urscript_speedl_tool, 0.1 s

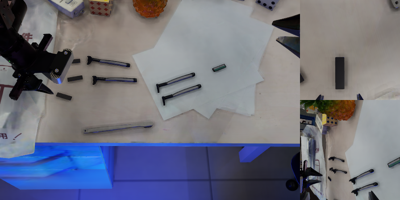R 299 504 416, -74 48 48, 53 85 -3, 52. L -200 648 356, 40 91 -13, -30 0 -95, 27. Camera 697, 4 89 44, 100 -5 0

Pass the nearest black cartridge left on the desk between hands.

speedl(in_tool([0.000, 0.000, 0.000, 0.00, 0.00, 0.00]), a=5) # right
rq_move(99) # right
speedl(in_tool([-0.003, -0.002, 0.077, 0.00, 0.00, 0.00]), a=5) # left
rq_move(173) # left
